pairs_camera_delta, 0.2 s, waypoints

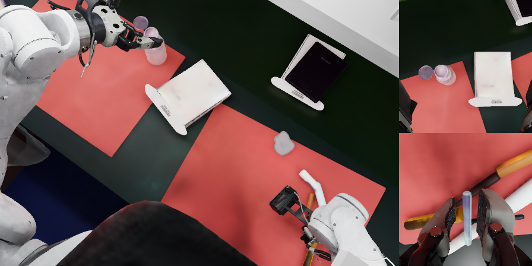R 292 250 970, 5 29 95, 71 -68 17, 22. L -116 -234 758, 66 -36 66, 62 76 -19, 120. Camera 1029, 0 -24 -97

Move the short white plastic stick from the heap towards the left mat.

R: position x=+2 y=+1 z=+4 rotation rx=+0.0 ry=+0.3 rz=-0.1 grip=-1
